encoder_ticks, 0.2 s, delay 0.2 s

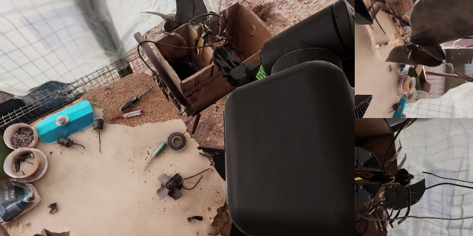R joints -130 -171 174 -78 -29 -62 -26, 92 -547 39, 67 -75 -5, -75 -67 0, 20. L joints 72 9 6 -148 7 -3 -4, 267 220 187, 96 -14 -25, -14 -99 1, 108. Camera 182 52 816, 5 -35 -94, -99 -13 0
567,103,4023,1162,1721,1345,1750,20,2866,2154,2115,362,2132,2012,2007,108

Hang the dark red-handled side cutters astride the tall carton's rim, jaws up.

565,91,4011,1160,1718,1351,1767,0,2866,2154,2115,362,2132,2012,2007,108
